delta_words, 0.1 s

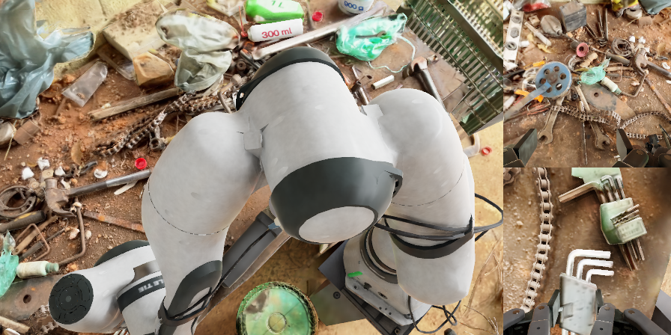R -254 930 58, 1 100 1, 85 0 -52, 42. L -462 573 -54, -31 89 34, 70 -2 71, 89. Camera 970, 0 91 41, 100 0 0

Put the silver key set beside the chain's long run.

R left 10 down 18 near 8 tipnear 1 tipleft 1 close 41 L open 1
